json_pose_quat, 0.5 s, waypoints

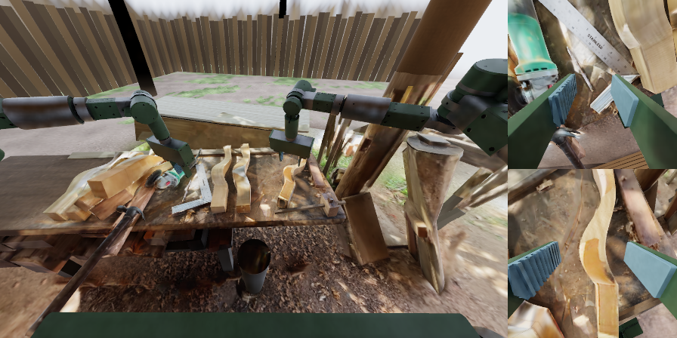R 700 -155 125, 34 -17 -92, -44 -90 0, 74. L 619 278 127, 11 -7 -99, -46 -89 1, 42. Base. Head 0 40. Camera 138 1 544, 77 0 -64, 0 -100 0
{"right": {"position": [0.700, -0.155, 0.125], "rotation": [0.045, 0.955, -0.223, 0.191], "gripper": 0.074}, "left": {"position": [0.619, 0.278, 0.127], "rotation": [0.022, 0.970, -0.234, 0.065], "gripper": 0.042}, "base": [0.000, 0.000, 0.000], "head": [0.000, 0.698]}

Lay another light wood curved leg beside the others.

{"right": {"gripper": 0.072}, "left": {"position": [0.570, 0.255, 0.149], "rotation": [0.047, 0.862, -0.497, 0.081], "gripper": 0.063}, "head": [0.000, 0.697]}
